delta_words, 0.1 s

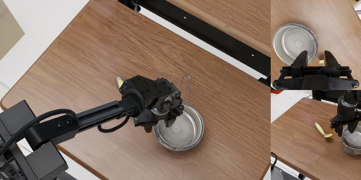R 46 763 262, -1 100 -2, -96 -1 -28, 31. Camera 866, 0 91 40, 100 0 0

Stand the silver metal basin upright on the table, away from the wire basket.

R right 1 down 1 near 5 tipaway 1 cw 1 open 1
